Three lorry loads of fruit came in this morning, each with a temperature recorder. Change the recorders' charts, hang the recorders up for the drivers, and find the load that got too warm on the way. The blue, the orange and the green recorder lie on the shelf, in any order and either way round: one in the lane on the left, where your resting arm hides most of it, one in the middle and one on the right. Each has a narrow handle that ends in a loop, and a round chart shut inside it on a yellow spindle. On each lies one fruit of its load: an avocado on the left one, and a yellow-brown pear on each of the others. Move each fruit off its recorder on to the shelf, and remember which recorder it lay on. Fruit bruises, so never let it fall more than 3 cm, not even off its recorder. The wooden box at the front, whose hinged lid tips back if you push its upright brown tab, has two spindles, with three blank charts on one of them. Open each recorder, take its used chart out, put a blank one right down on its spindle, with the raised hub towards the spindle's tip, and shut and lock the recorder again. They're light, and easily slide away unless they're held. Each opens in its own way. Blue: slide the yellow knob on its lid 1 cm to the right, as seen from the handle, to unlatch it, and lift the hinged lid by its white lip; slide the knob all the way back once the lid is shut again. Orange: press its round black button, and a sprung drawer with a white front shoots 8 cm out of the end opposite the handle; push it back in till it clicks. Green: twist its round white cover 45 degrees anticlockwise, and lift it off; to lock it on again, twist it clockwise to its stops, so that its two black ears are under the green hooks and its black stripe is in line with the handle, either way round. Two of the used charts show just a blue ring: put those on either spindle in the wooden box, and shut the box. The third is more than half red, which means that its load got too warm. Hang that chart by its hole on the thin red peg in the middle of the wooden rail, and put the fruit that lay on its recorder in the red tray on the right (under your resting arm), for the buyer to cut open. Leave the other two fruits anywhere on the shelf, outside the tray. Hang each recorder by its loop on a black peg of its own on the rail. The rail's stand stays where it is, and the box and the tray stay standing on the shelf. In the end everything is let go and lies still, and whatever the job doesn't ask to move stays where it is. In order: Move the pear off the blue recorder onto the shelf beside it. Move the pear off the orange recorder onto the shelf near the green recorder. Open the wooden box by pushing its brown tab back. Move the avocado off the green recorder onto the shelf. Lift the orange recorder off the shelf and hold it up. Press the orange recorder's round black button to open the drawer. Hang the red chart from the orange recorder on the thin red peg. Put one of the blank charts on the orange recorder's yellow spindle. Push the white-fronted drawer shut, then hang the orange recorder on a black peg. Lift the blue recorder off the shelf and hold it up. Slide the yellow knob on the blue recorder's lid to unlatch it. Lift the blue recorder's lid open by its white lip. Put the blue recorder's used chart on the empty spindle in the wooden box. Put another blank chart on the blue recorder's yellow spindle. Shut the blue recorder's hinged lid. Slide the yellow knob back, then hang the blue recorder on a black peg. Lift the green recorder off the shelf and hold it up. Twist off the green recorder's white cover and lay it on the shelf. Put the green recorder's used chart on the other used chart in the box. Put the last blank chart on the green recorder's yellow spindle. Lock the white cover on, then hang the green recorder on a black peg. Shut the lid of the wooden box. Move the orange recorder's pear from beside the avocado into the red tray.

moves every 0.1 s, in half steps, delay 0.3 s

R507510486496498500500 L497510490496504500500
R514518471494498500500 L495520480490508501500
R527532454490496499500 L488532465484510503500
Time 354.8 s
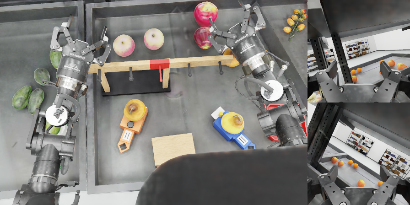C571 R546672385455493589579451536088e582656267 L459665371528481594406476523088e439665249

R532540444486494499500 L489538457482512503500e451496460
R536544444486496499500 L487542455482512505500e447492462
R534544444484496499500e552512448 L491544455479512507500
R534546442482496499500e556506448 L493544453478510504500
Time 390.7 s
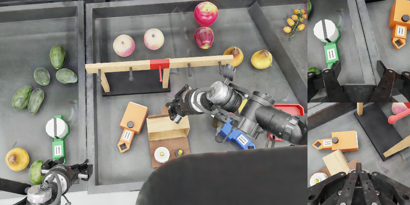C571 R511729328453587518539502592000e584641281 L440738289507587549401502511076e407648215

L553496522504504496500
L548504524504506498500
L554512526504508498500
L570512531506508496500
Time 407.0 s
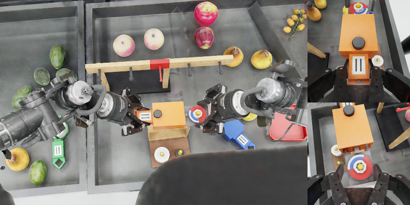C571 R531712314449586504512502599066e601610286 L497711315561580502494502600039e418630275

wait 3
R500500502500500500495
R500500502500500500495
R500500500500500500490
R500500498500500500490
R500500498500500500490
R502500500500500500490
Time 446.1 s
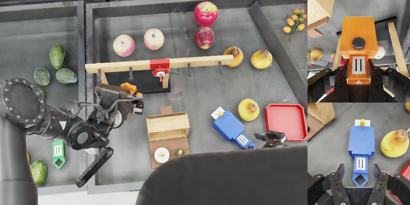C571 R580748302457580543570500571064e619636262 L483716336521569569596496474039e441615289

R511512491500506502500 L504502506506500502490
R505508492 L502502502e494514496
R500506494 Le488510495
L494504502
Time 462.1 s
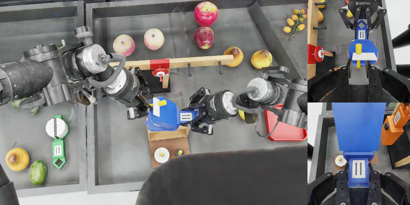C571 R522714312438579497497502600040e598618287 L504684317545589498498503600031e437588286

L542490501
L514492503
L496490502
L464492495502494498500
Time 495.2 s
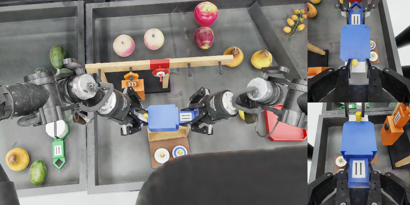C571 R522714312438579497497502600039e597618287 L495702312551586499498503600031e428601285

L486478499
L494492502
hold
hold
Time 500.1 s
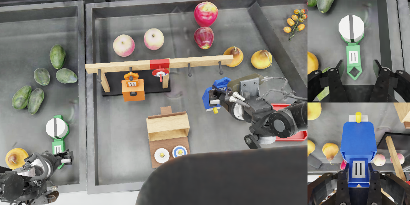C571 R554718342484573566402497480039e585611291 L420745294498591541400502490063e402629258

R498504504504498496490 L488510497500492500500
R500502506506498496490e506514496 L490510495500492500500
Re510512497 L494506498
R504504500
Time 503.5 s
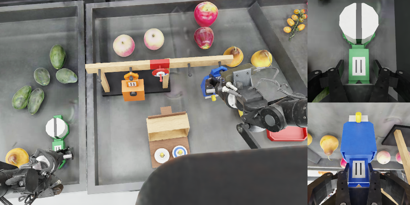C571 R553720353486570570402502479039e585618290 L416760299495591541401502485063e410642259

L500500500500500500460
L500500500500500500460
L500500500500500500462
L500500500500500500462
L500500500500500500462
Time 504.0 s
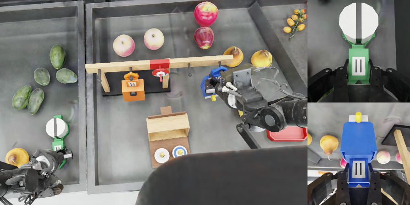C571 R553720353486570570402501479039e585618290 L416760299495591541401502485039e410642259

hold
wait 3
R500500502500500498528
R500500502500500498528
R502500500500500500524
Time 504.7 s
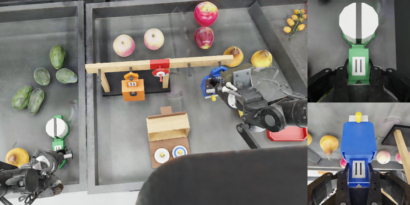C571 R553720353486570570402501479039e585618290 L416760299495591541401502485039e410642259

R502502498498500500507
R502502498
hold
hold
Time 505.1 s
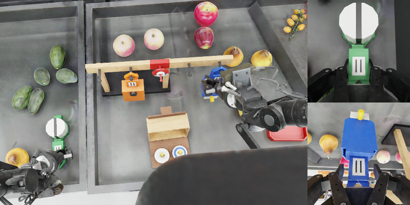C571 R553720353486570570402502479066e585618290 L416760299495591541401502485039e410642259

R502494494
R503488488
R508474474
R513462463
R511456459498504502500
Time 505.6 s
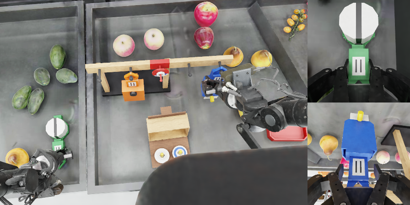C571 R553719352486570570402501479066e586616290 L416760299495591541401502485039e410642259

R509454459496508504500
R498470470489516511500
R489484483483522519500
R485492489480524521500
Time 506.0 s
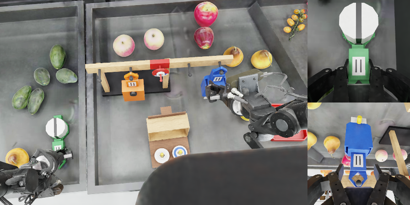C571 R555712343487571569402500482066e590609290 L416760299495591541401502485039e410642259

R487494489480524521500
R485494487480524523500
R485496485478524525500
R485498483478524525500 L500488500
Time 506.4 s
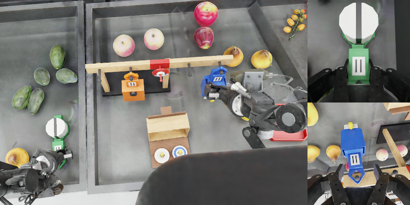C571 R552709340487578561401484500066e594606289 L416760299495591541401502485039e410641259

R487498485480524523500 L500476500
R487498485480522523500 L504450504502504500490
R487498485480522525500 L507432509502508500490
R495500492487514515500 L505452510
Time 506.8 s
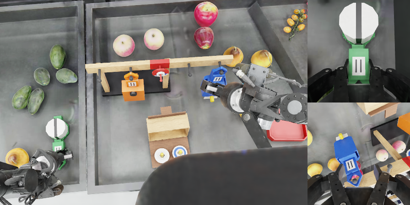C571 R547708336483584551407469521066e598606288 L417758298496591541401502485039e409639259

R497500492489512511500e502496498 L515454511502512500490
R489498489487514513500e502496498 L532446506500522500490
R489494491487514513500 L535440511500522498490
R489494491485516515500 L537442515500524500490
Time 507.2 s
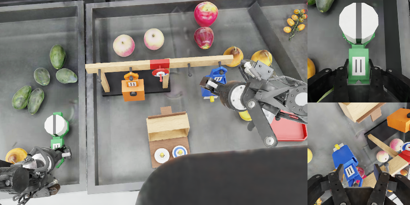C571 R545708333477587544416460536066e601607286 L420749299498591541400502492039e404631260

R491498487483518515500 L543442515500526502490
R491498489485516513500 L541448517502524500490e490466499
R489498485485516515500 L545452517502526500490e492470499
R487496485483520517500 L549454516500528500490
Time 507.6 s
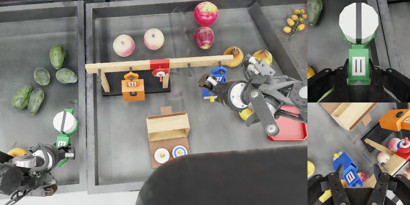C571 R541706332472588538426456550066e602607286 L428738300506592539401502510039e402622262

R491498487485516511500 L543462515500522500490
R489496487485516511500 L543466517500524500490
R483494485481522517500 L555464516498532502490
R491498487485516511500 L545472517500522500490
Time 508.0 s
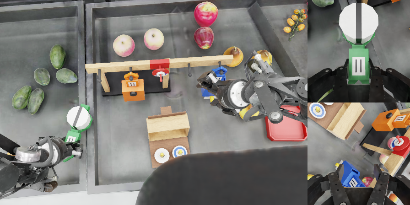C571 R538705329468589532437455563066e604608285 L438729302513592537404502528039e402617263

R491498487485518509500e498494502 L549474520502524500490
R481494483479526515500e496496502 L557474516500534502490
R475488484481526515500 L571472523500540498490
R475488484481528513500 L567474523500538500490
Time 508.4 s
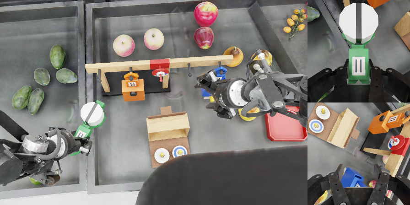C571 R535704326463589526452458577066e605609284 L446725304517593532411501545039e404613267

R474492478479530513500 L561478522500538502490
R472494478479530513500 L563480523500538500490e526496524
R470494476479530513500 L559482522502538498490e525498522
R470494476481530511500 L557484520502536498490
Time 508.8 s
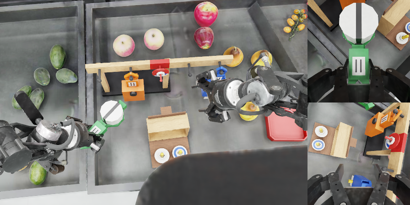C571 R530701323459589522474466591066e605610284 L461720307526594524427503568039e409611273

R470496474481532509500 L553484516502538498490
R470498474481532509500e490510505 L553482518504538498490
R468500472483532509500e486510505 L551484518504538498490
R470498476485532507500 L551484518502538496490
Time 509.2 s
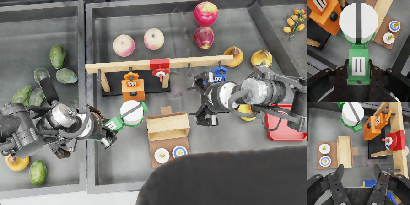C571 R524699320458588520500478598066e604614284 L472717310532593516448503586039e415610278

R466498473485532507500 L547484515502536496490
R472504472486530505500 L539484515504532496490
R477502480492518503500 L527488510504522496490
R483502485494514504500 L521490510502518498490
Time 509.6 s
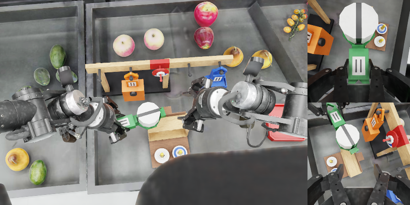C571 R518698316458588520526490596066e602617285 L482715312537592507473503596039e422608283

R483502487494516504500 L522492506502518498490
R483502485494514504500e483492509 L521490510502516498490
R485502487496512504500e483482511 L516492505500514498490
R488498495500510502500 L514494507502512498490
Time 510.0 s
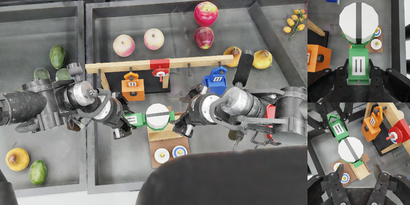C571 R514698313459588522540496592066e599618286 L488713313540592503488502599039e427608285

R486498493498510502500 L514494507502512498490
R487500489496510502500 L516494505502512498490
R487502489496508502500e481478511 L514494507502510498490
R491502491e483474511 L506496504502506500490
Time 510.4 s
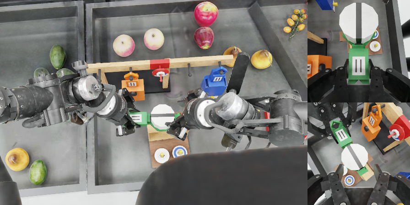C571 R512698311459588523548500588066e597617287 L491712313541591499497503600039e430607286

R496494504 L502498504
hold
hold
hold
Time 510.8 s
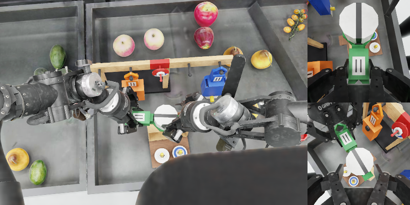C571 R510698310459588523551502586066e594615288 L492711314541591498502502600039e431607287

hold
R496510502500500502519
R494520506500498502519
R492530505498498502512e479496507
R490530505e475492508
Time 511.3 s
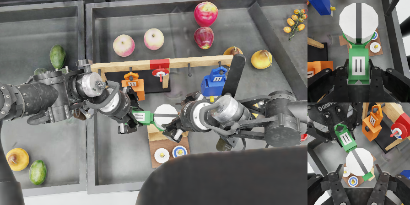C571 R510699311459588523551501586073e594615289 L492711314541591498502501600039e431607287

R487520509
R490514505502500502500
R492514501
R496516500e484492505
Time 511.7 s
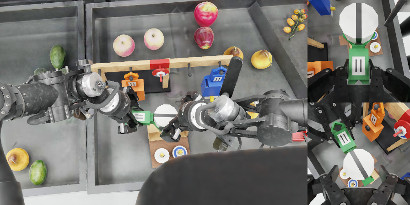C571 R508704312458588523551502586085e591615290 L492711314541591498502501600039e431607287

R494516500e481490507
R492510505
R492510503
R494512502
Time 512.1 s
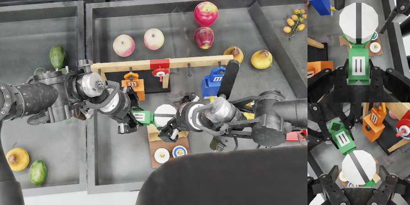C571 R507707313457588523551502586085e588616290 L492711314541591498502501600039e431607287

R496508498
R498504496
R498502496
R498502496
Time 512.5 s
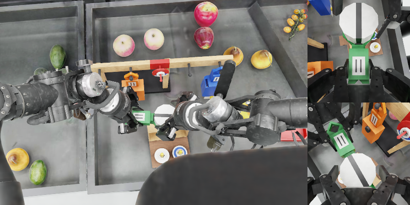C571 R506708314457587523551502586085e586616290 L492711314541591498502501600039e431607287

R498502498
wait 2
R500502498498500500492
R500502500498500500492
R500500500500500500483
R500500500500500500483
R500500500500500500483
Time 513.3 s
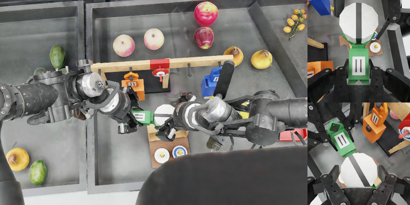C571 R506709313457588523551503586079e586616290 L492711314541591498502501600039e431607287

R500500500500500500483
R500500500500500500492
R500500500500500500492
R500500500500500500492
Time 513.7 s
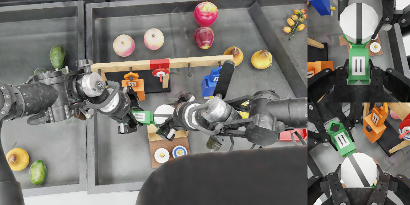C571 R506709313457588523551503586068e586616290 L492711314541591498502501600039e431607287

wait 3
R500500500500492500490
R500500500500486500490
R502498500502474500490
R502498500502464500490
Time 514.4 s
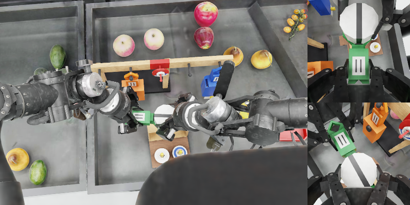C571 R506709313457588521549503587068e586616291 L492711314541591498502501600039e431607287

R500498502500462500490
R500498504502462500490
R500496504502462500490
R500496502502462500490
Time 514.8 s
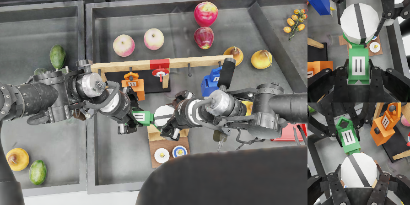C571 R506709312452587511527503596068e585613291 L492711314541591498502501600039e431607287

R498498502502460500490
R500498502502460498490
R498498502502464498490
R498498502504466500490
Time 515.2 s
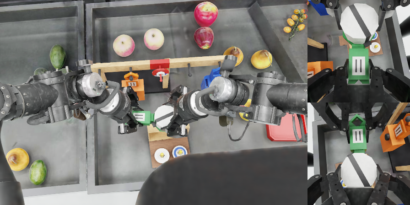C571 R507709311451587497498503600068e582611292 L492711314541591498502501600039e431607287

R498490502502480500490
R500482502500492500490
R500466502
R502452504
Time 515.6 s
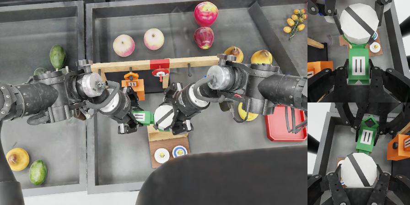C571 R507709310453587487476502597068e578609292 L492711314541591498502501600039e431607287

R514450497502506500490
R527454490502514498490
R548472479500526498490
R560488474498532498490
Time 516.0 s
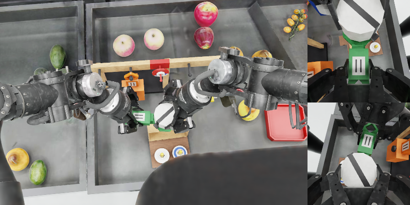C571 R508701309453587487477502597068e581605292 L492711314541591498502501600039e431607287

R550498477498524498490
R545512481498524498490
R554528478498532498490
R548526477496524498490
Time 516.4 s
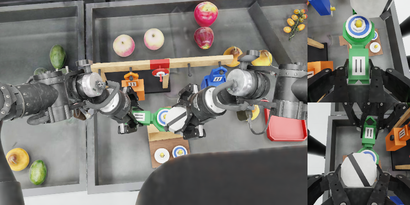C571 R517698305453588495495502600068e592600290 L492711314541591498502501600039e431607287

R541534481496522498490
R543548487500528498490
R543550481496526498490
R537552485496526500490
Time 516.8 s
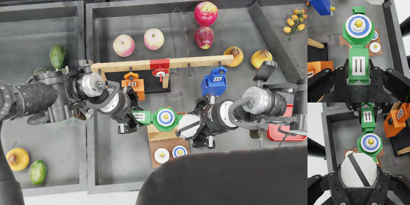C571 R525703302454589504513503599068e600602287 L492711314541591498502501600039e431607287

R536560495498528500490
R539564489496526500490
R534566494498526500490
R532570498498528498490
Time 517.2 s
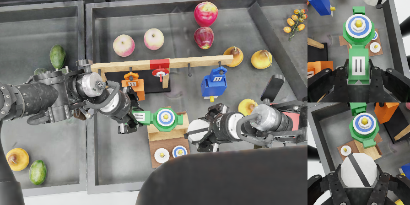C571 R532714301456589512532503595068e604610285 L492711314541591498502501600039e431607287

R530572496498528498490
R526572498500526500490e506566476
R524572500500528500490e504568474
R524570496498528500490
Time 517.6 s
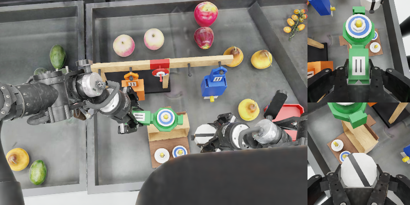C571 R539727302459589521550503586068e606620282 L492711314541591498502501600039e431607287

R520570495498528500490
R520570501500528500490
R514560499500524500490
R510550497500518500490
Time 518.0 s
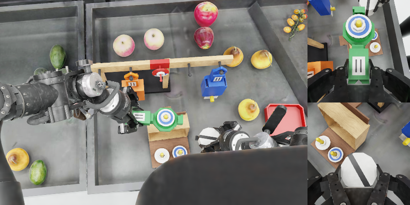C571 R544741304464589529567502575068e605632278 L492711314541591498502501600039e431607287

R506542496502514500490
R506538496500512500490
R502530496500510502490
R500518498
